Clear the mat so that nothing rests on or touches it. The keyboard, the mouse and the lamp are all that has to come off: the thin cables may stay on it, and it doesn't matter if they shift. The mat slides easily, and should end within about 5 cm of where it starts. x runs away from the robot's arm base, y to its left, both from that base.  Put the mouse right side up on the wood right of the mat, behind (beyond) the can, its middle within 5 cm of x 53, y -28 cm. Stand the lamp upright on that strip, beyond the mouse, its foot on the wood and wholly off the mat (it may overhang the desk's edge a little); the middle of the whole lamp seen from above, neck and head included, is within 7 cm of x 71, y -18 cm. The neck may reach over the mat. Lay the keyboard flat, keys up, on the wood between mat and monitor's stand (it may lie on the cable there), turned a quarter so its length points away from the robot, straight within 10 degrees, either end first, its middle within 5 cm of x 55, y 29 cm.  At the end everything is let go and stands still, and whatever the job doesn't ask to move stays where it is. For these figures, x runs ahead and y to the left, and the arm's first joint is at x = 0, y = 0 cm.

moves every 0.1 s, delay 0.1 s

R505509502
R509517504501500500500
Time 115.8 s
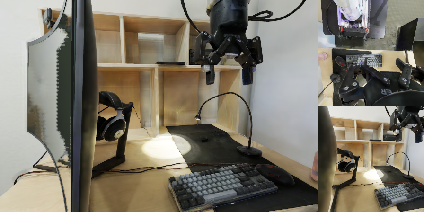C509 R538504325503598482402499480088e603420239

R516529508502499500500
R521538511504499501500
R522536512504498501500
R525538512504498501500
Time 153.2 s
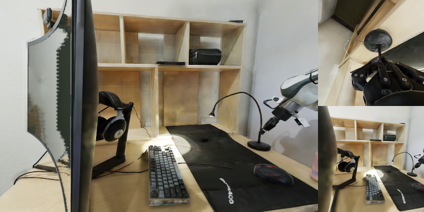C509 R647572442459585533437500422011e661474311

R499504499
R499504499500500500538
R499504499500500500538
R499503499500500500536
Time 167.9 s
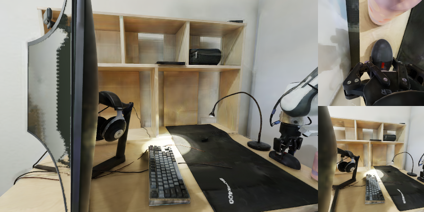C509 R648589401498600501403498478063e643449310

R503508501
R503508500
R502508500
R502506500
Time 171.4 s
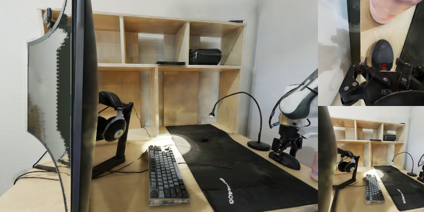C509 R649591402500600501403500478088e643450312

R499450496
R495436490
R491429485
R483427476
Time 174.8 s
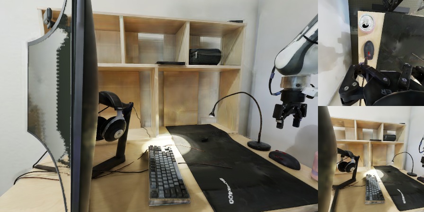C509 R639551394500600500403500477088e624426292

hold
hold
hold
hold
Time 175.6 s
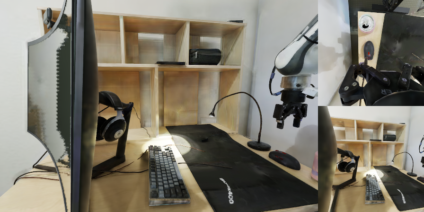C509 R639551394500600500403500477088e623426292

hold
hold
hold
hold
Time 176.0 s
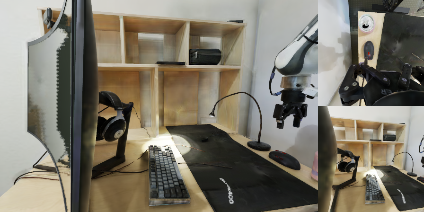C509 R639551394500600500403500477088e623426292

done
